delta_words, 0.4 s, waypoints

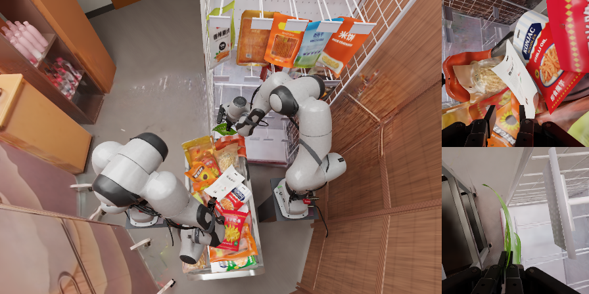R 57 1212 719, -14 98 15, 21 -12 97, 4. L -29 1113 195, 27 62 74, -13 78 -61, 33. Camera 1275, 1 91 42, 100 -1 0

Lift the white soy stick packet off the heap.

R right 2 down 4 away 40 tipaway 3 ccw 1 tipleft 1 close 4 L right 10 down 65 away 5 tipaway 1 ccw 1 tipright 1 close 1
